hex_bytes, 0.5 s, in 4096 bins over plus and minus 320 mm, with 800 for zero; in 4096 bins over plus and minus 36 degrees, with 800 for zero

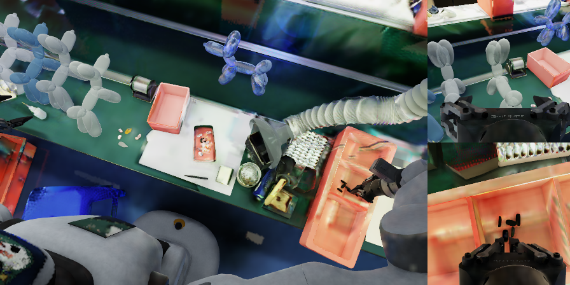R 488 907 137, -8 99 6, 62 0 78, 9. L -576 691 359, 52 60 61, 76 2 -65, 102. Camera 966, 0 94 33, 100 0 0

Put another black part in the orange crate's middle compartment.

7FB80184D800800800F49800800800800800800000
